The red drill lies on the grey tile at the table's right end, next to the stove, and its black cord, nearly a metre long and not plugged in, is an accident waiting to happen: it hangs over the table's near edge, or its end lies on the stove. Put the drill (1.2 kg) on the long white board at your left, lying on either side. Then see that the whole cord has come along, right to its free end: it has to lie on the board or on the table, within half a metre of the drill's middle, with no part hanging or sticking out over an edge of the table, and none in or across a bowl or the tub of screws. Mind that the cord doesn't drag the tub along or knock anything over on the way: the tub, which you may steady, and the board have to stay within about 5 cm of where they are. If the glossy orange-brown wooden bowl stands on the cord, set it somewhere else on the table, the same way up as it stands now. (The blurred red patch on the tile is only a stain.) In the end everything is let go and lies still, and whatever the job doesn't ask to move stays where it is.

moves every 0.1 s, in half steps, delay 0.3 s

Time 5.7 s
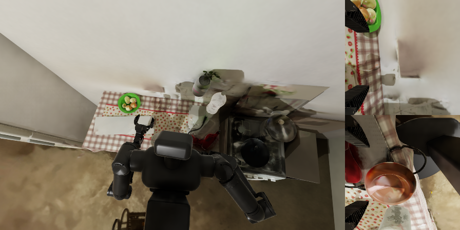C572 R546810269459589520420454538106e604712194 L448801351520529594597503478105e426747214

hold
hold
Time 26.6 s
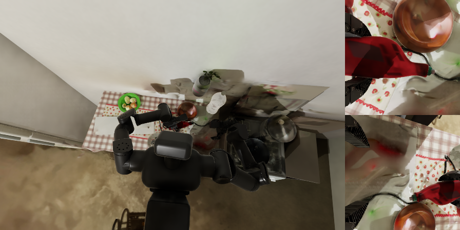C572 R578802314466594501504500600106e615730229 L512823330524597508534500406070e427737311

L509486519
L519474538
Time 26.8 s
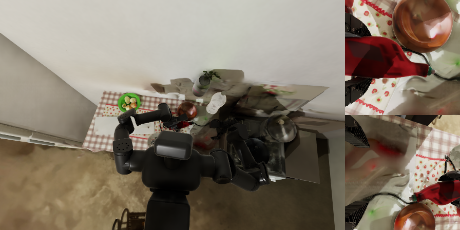C572 R578802314466594501504500600106e615730229 L512823330524597508534500406070e427737311

L525456556
L523450562e528450544
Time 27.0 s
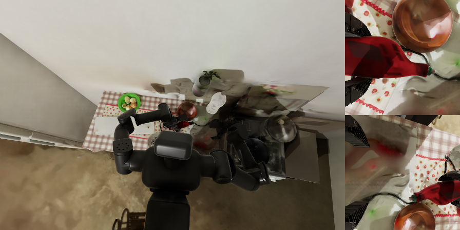C572 R578802314466594501504500600106e615730229 L512823330524597508534499406070e428737311

L516442556502502501490e521442547
L507436552
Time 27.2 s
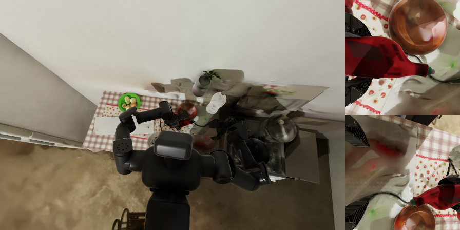C572 R578802314466594501504500600106e615730229 L514819334525597508534499406070e430734314

L497434543
L495430534
